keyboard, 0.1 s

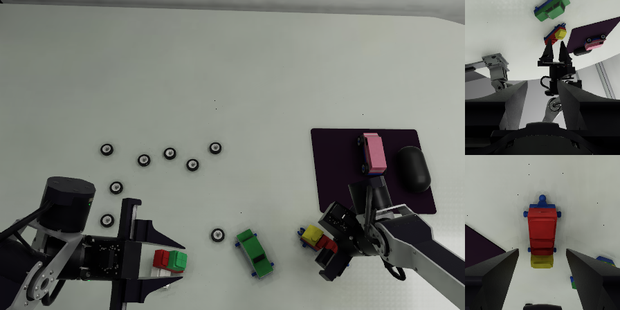R 194 841 241, -28 93 22, -61 0 -79, 61. L -78 645 155, 79 60 10, 5 -23 97, 39. Camera 885, 1 89 46, 100 -1 0

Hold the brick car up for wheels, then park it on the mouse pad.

R> f3 x1 L> x1
